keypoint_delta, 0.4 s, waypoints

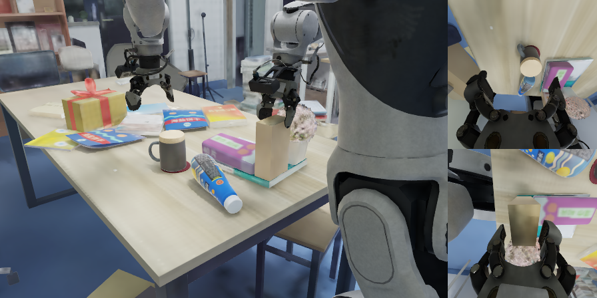R 133 296 873, -17 96 -20, -74 1 67, 72. L -205 278 964, -2 100 -1, 72 2 69, 117. Camera 466, 0 39 92, 100 1 0

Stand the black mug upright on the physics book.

R548477552449473446435463471 L547547492505499503500502495
